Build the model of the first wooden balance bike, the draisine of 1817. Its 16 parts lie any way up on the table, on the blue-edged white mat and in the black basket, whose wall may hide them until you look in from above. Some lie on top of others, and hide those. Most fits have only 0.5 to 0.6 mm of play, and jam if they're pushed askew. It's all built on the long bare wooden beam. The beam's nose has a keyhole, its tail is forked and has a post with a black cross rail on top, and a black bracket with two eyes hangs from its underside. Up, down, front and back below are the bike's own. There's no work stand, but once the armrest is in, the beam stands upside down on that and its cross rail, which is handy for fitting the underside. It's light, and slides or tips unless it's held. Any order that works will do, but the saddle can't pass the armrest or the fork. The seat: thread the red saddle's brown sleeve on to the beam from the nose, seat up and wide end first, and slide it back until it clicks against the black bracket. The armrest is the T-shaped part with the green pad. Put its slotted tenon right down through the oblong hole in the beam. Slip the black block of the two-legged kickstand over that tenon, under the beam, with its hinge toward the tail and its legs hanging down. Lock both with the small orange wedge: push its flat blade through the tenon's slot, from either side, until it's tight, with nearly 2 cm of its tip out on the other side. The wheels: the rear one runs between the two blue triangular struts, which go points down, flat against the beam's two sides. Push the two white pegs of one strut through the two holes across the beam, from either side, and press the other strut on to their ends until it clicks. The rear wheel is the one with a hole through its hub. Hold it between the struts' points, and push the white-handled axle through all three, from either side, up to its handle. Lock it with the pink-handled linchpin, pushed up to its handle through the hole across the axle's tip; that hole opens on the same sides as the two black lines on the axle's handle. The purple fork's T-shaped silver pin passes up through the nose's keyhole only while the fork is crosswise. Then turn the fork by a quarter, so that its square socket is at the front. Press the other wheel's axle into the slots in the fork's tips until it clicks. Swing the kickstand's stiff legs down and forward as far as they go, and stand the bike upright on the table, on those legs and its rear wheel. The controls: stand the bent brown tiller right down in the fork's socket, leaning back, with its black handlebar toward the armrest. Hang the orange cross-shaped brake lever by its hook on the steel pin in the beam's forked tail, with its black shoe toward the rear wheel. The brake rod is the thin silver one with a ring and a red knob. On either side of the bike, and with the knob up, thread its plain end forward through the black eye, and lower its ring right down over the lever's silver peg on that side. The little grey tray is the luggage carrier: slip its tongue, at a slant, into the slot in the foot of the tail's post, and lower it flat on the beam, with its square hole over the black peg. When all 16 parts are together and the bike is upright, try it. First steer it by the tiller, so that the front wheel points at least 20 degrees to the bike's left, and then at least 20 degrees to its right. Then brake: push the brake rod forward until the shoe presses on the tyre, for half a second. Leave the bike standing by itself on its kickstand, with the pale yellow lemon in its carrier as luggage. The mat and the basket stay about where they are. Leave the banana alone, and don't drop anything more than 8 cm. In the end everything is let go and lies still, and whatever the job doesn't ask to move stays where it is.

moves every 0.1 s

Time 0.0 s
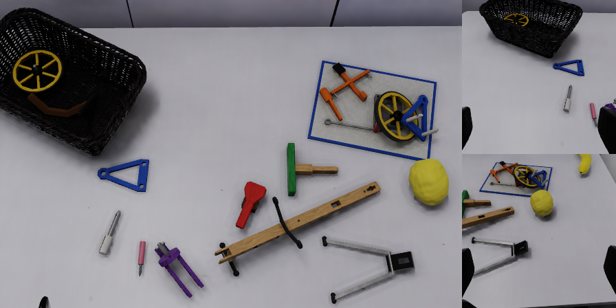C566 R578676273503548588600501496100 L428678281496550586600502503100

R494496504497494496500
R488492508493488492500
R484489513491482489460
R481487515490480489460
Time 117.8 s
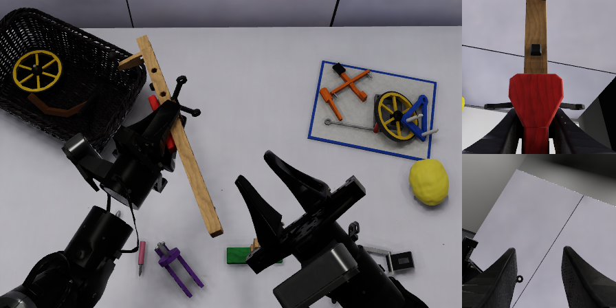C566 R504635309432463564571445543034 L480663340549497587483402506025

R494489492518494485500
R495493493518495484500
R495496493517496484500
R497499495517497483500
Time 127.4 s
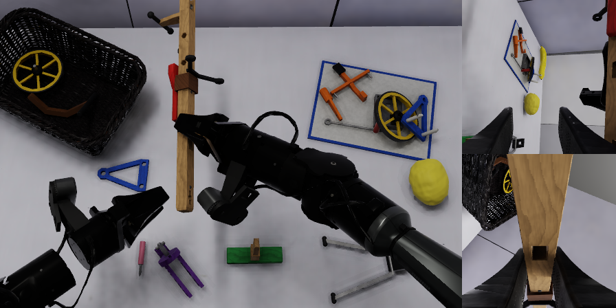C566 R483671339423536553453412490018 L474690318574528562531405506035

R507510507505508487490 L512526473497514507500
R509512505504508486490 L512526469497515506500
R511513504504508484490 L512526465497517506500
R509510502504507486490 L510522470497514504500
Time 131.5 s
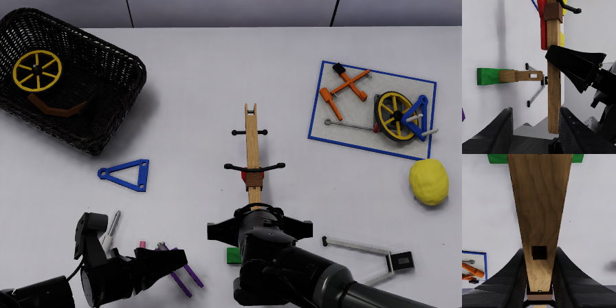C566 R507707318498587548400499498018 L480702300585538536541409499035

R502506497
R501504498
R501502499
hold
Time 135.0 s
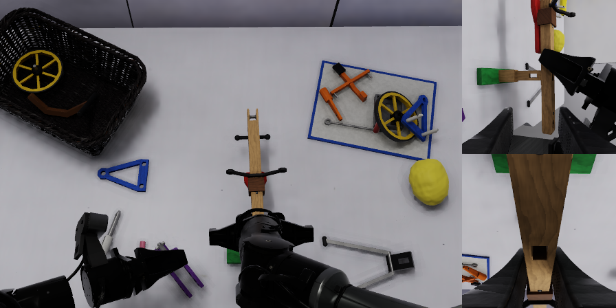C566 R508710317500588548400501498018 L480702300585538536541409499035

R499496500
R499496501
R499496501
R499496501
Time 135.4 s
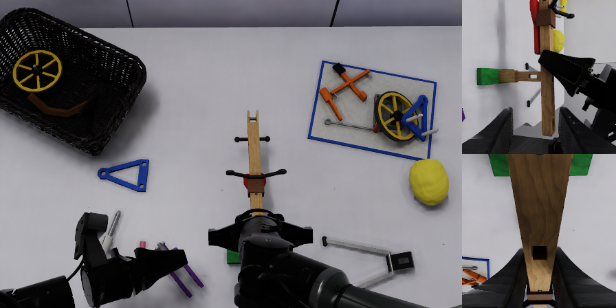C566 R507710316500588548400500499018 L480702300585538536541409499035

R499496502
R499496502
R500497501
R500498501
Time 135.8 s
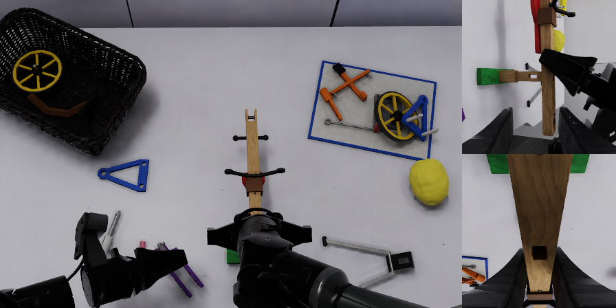C566 R507710317499588548400500498018 L480702300585538536541409499035

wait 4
R501500500
R502502499501501499490
R501503499
R501505499
R501507499
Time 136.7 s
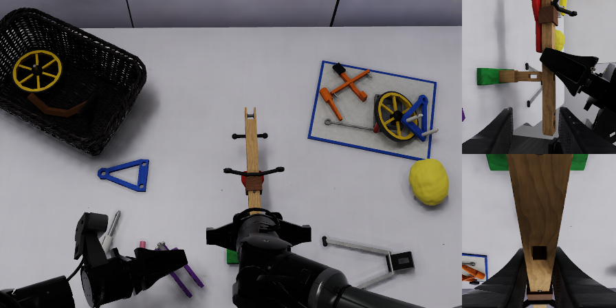C566 R507709317499587549400500498018 L480702300585538536541409499035

R502508499
R502508498
R502509498
R502509498
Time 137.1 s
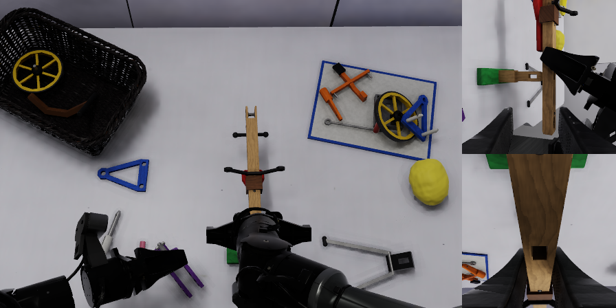C566 R507709317499587550400500499018 L480702300585538536541409499035

R502509498
R502508497
R502508497
R501507498
R500504499
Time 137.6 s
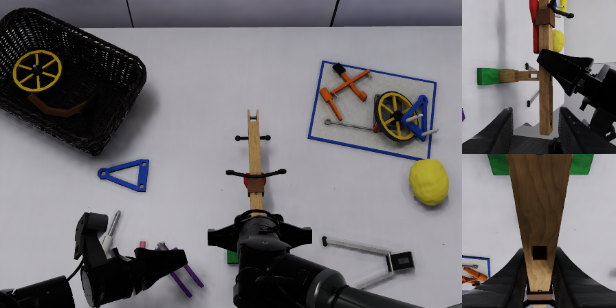C566 R507711317501587549400501499018 L480702300585538536541409499035

R500502499
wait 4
R500503501
R501505502499500501490
R501510501
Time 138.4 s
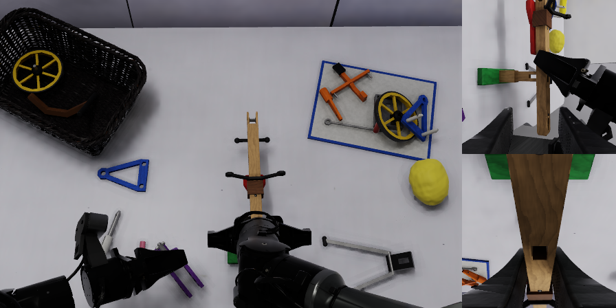C566 R507712316500587548400501498018 L480702300585538536541409499035

R499513501
R499515501
R500514502
R500510501
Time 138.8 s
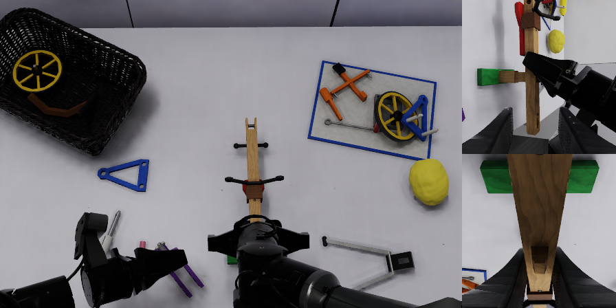C566 R507717316500588548400501498018 L480702300585538536541409499035

R500508501
R500508501
R500509501
R500507501
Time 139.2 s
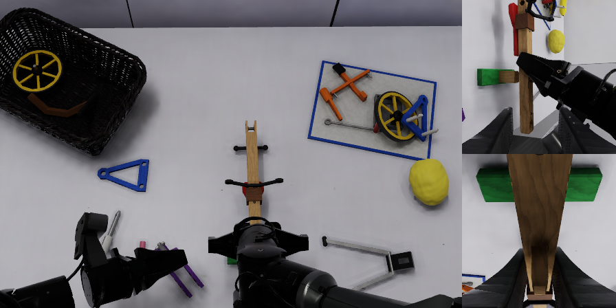C566 R507719316500588548400501498018 L480702300585538536541409499035

R500507501
R500507501
R500507501
R500504501
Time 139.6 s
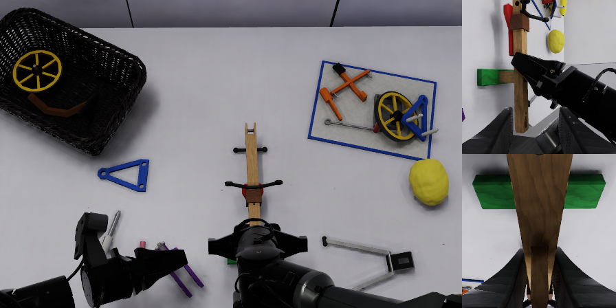C566 R507721316500587548400501498018 L480702300585538536541409499035

R500502500
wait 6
R500501500
R500500500
R500500500500500500514
R500500500500500500511
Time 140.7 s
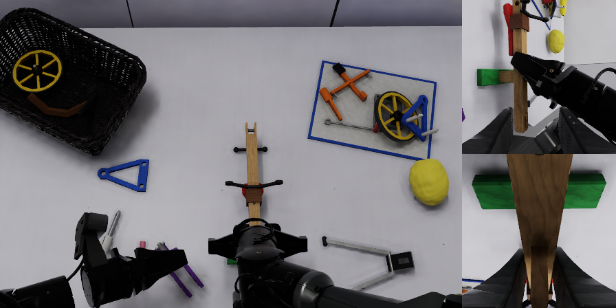C566 R507722316500587549400500499024 L480702300585538536541409499035

R500500500500500500509
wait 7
R500490495
R500481490
R501466481
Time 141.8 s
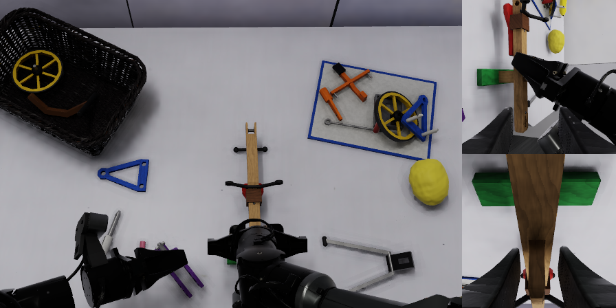C566 R507719315499587549400500498028 L480702300585538536541409499035

R501456475
R505457478498506502500
R509462485496512504500
R511476496495517507500
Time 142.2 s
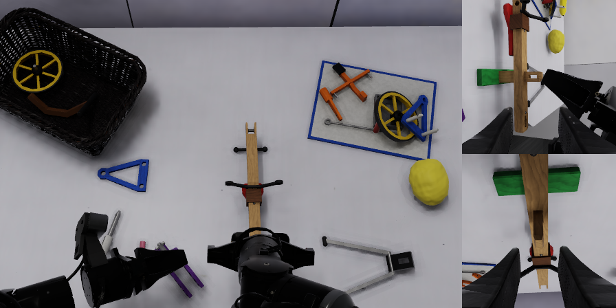C566 R508707309500588547400497505028 L480702300585538536541409499035

R513488504494520508500
R514495509493523509500
R514496511493524510500
R513496511493524510500
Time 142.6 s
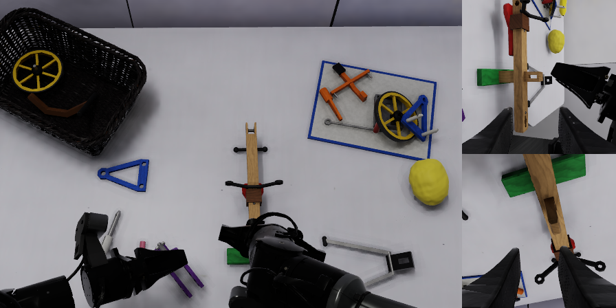C566 R512707311502591541404490527028 L480702300585538536541409499035

R512496511494524510500
R511496511494524510500
R511497510494524510500
R511497510494524510537
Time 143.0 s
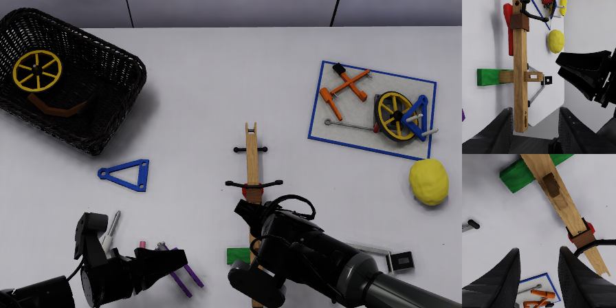C566 R516706315502594535415483551035 L480702300585538536541409499035

R511497510493524510537
R511497510493524510523
R510497510493524510500
R510498510494524510500
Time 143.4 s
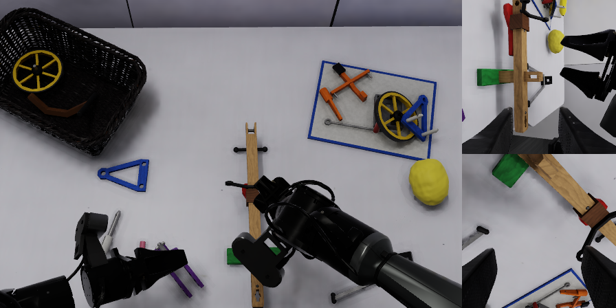C566 R520706319500596529433478571064 L480702300585538536541409499035

R510498510494524510500
R509497511494524511500
R509496511494524511500
R509495511494524511500
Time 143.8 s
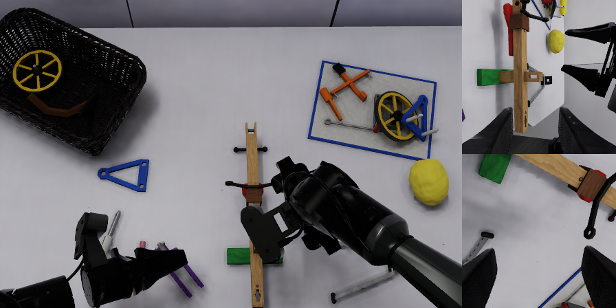C566 R524705322496597525456476586064 L480702300585538536541409499035

R509495511494524510500
R508495511494524511500
R508495511494524511500
R508494511494524511500
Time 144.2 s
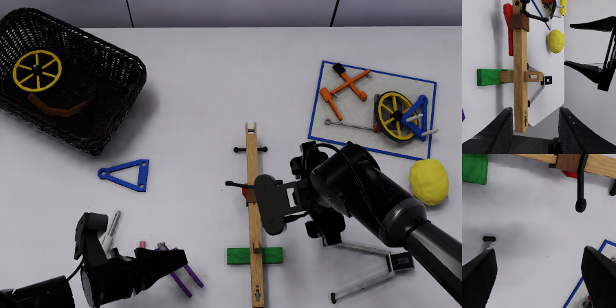C566 R528705326492597522481477596064 L480702300585538536541409499035

R508494512494523511500
R508493512494523511500
R508493513494523512500
R508494514494524512500
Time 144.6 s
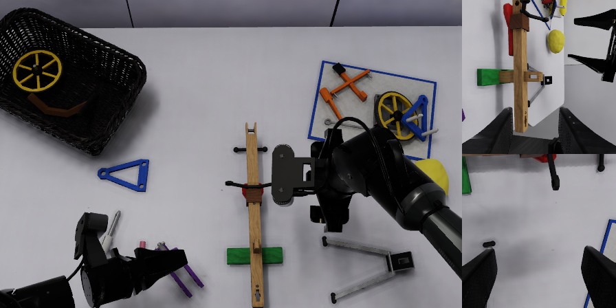C566 R531703329486597519508482598064 L480702300585538536541409499035

R509495514495524512500
R509498515495523512500
R509501515495523512500
R509502517496523512500
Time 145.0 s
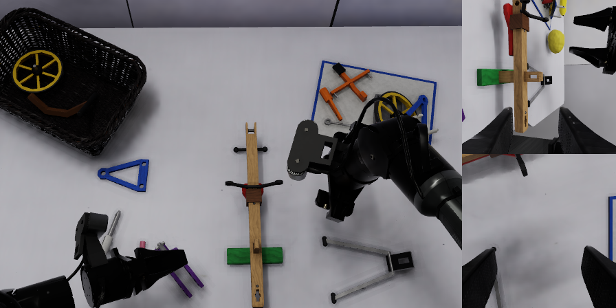C566 R536704333480596518534490594064 L480702300585538536541409499035

R509503519497524512500
R511503520497524512500
R512504520497524512500
R513504519497524511500
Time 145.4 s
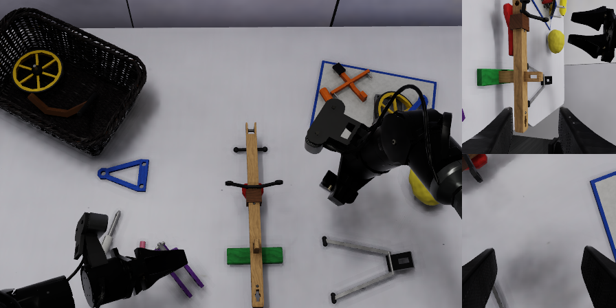C566 R540706338474594520557498582064 L480702300585538536541409499035

R514504519497524511500
R515504518497524511500
R517504518497524512500
R518504519497524511500
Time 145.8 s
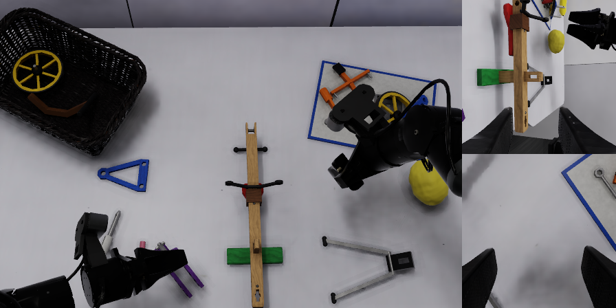C566 R546708343470592524576507565064 L480702300585538536541409499035

R519504519498524511500
R520504519498524511500
R520504519498524511500
R522503518498524511500
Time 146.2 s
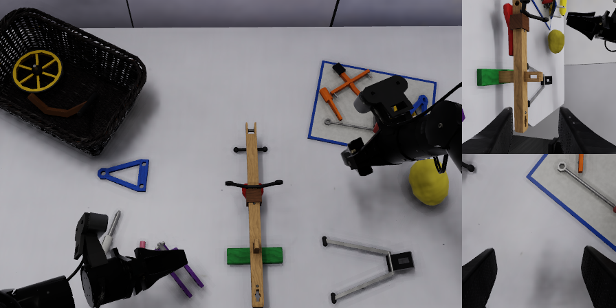C566 R552710348468590530588517544064 L480702300585538536541409499035

R523503518498525511500
R524503517498525511500
R525503517498525511500
R527503516498524510500
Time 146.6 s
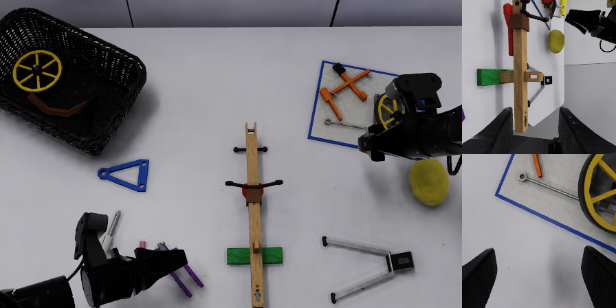C566 R560711352467587536594528519064 L480702300585538536541409499035

R528504516499524510500
R529504515499524510500
R530504515499525510500
R531503514499525510500
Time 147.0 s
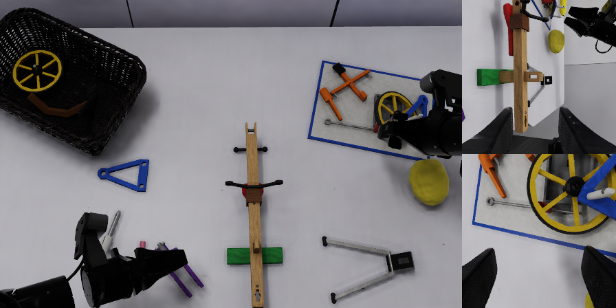C566 R569713356469585542593537494064 L480702300585538536541409499035

R531503513499525510500
R522502509500517507500
R520502508500515507500
R519501507500514506500
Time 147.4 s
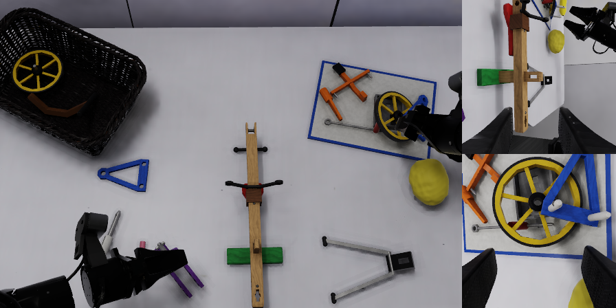C566 R577715358471583548586544474064 L480702300585538536541409499035

R520501507500515506500
R517501506500512505500
R514501505500510504500
R512501504500508503500
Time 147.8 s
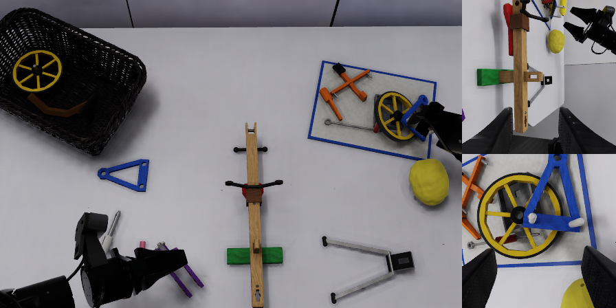C566 R581715359473582550581547466064 L480702300585538536541409499035

R512500504501508503500
R512500504501508503500
R512500504501508503500
R512500504500508503500
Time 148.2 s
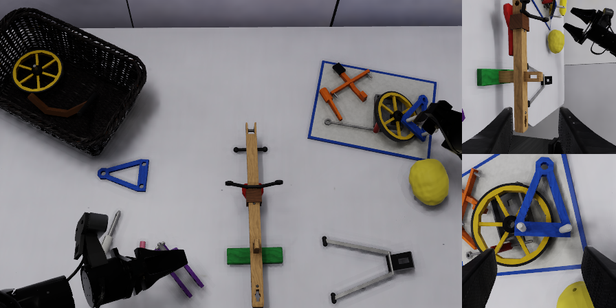C566 R584716359474582552577549460064 L480702300585538536541409499035

R510500503500507503500
R507499503500505502500
R504498503501503501500
R503498503
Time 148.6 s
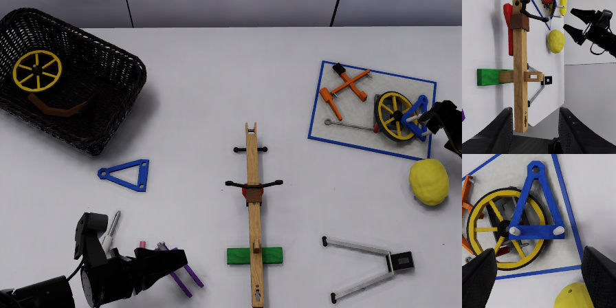C566 R585716359475582552575550457064 L480702300585538536541409499035

R503498503
R503498503
R503498502
R502499501
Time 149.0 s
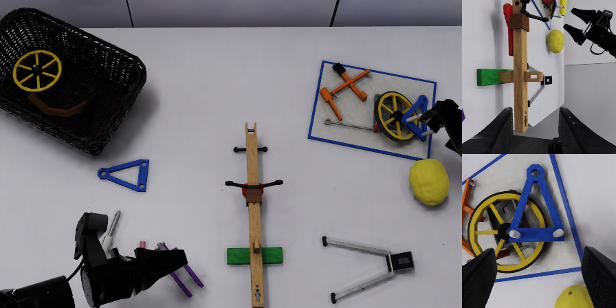C566 R586716360475581553574551456064 L480702300585538536541409499035

hold
hold
hold
hold
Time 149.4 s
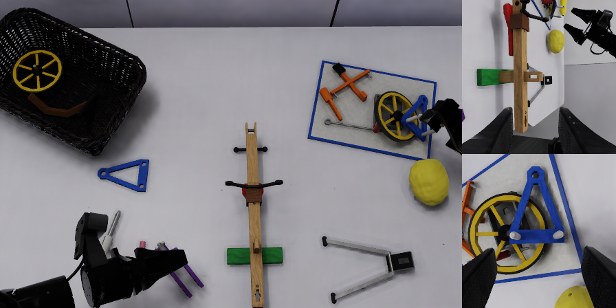C566 R586716360476581553574551456064 L480702300585538536541409499035

R496506506
R494511511501499500500
R492512513
R491510513
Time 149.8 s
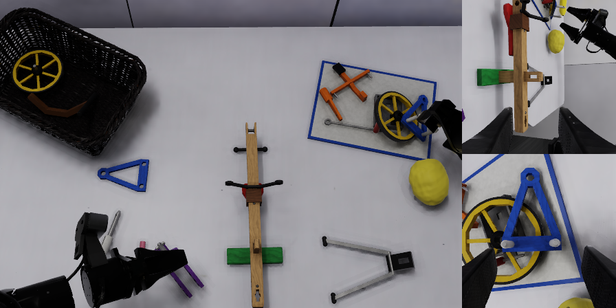C566 R586720362476581553574551456064 L480702300585538536541409499035

R491508512
R492506511
R493505510
R493503508
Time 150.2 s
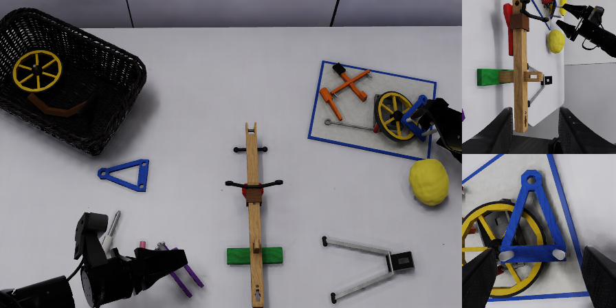C566 R585723364476581553574551456064 L480702300585538536541409499035

R494503508
R493504508
R493504508
R494501506502498500460
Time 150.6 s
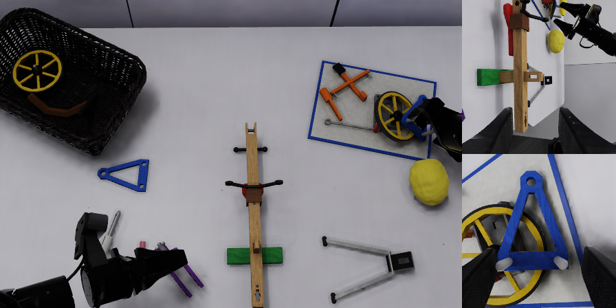C566 R584725365476581553574551456058 L480702300585538536541409499035

R495499504502498500460
R496498504501499500460
R496498503501499500460
R496498502501499500460
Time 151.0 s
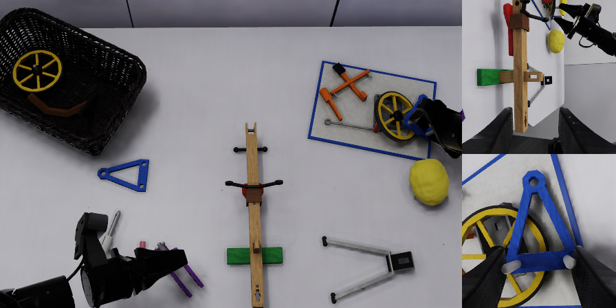C566 R584725366475581554574551457049 L480702300585538536541409499035

R496498502501499499460
R497498502
R498498501
hold
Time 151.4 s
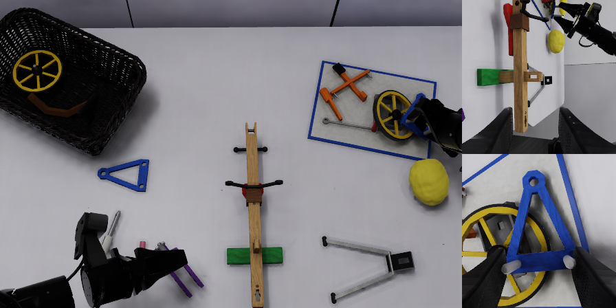C566 R583725366475580554575551458049 L480702300585538536541409499035

hold
hold
R500489500 L496500510504498503500
R500478500 L493500521508496507500
R503470500502498495490 L487501534513494511487
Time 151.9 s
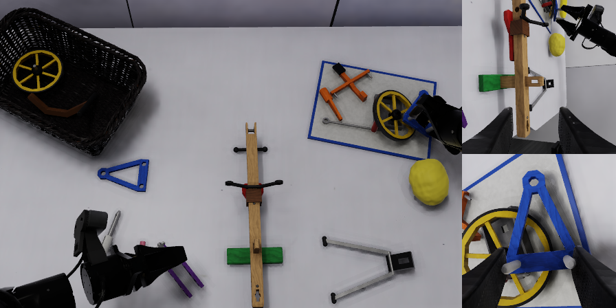C566 R583722367477580555575551457049 L479702303584539539543410496032

R506467500503496490490 L483500544516492514487
R504477498502495491490 L486500535512493511492
R506486499503494489490 L485500535512493512500
R508491500504493486490 L483499537512492514500
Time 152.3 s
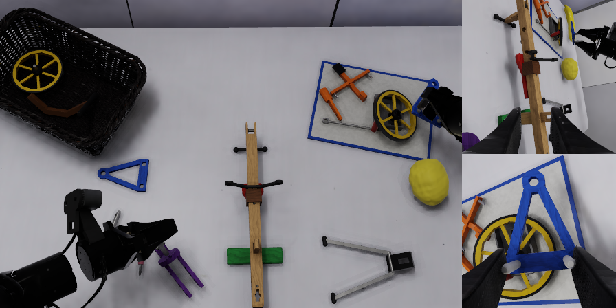C566 R585715367483581556582544463049 L475702314576541550554417486022

R507494501504494487490 L485499532510493512500
R508492503505493485490 L483498534511493513500
R509491503506492484490 L481496537512492514500
R508492502505494487490 L483496532510493512500
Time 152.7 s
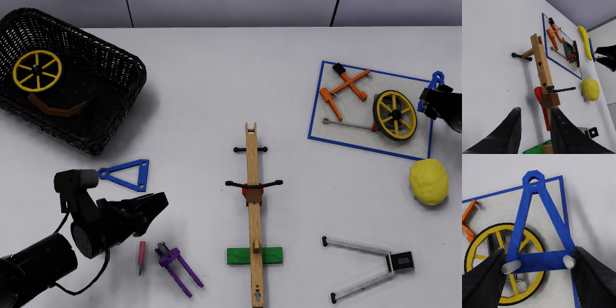C566 R587712369491580559590532471049 L471701325567544561566427480022

R508491503506493485490 L481495534509492513500
R507490504507492484490 L479494536509492515500
R505491503506493486490 L482495531508493513500
R504488504507492486490 L480493532508492514500
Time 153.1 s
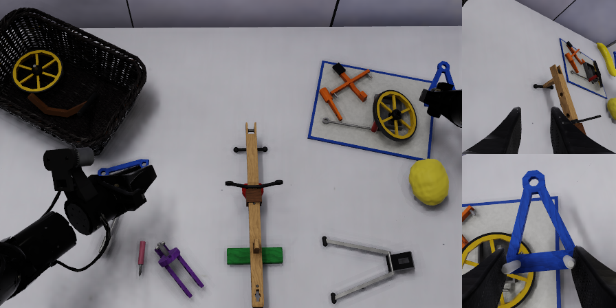C566 R589709371498577564596519480049 L466700335556545569576439479022

R504486505507491485490 L477492534508491515500
R504489504506493487490 L480492529507492513500
R502486505507492486490 L478490531506492515500
R501484506509491485490 L477489533506491517500
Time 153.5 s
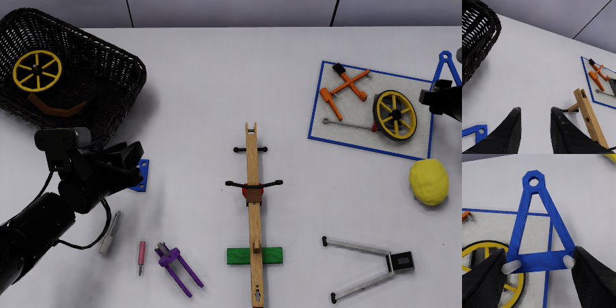C566 R590705373503572569599506490049 L460697344543547577586453480022

R500486505507492487490 L480490527504493514500
R499484506508491486490 L479489528503492516500
R497481507509489485490 L477487530501491518500
R497485505508492489490 L482490524500493514500
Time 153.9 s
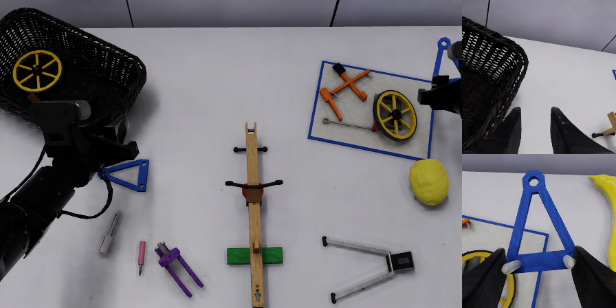C566 R589701376505566575600492500049 L454694354528549582594471485022

R495482505509491488490 L486488521497495515500
R493480505509489486490 L490487520494496517500
R488476506511486483490 L499485516490502519500
R486474507512485482490 L505485510486506518500
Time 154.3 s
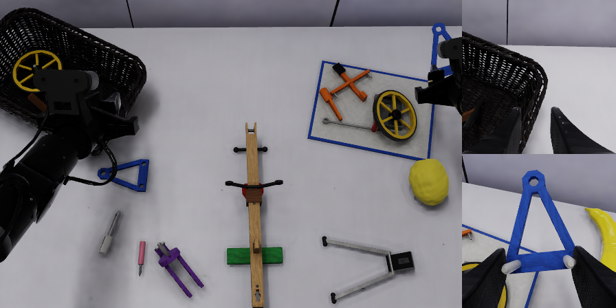C566 R586695378505557582597477511049 L452690361516558580599489488022

R483473506513485482490 L518486499484512513500
R481474505513484483490 L530486490483518509500
R479474503512484484490 L538484484486521504500
R477475502512484485490 L540483481489522503500
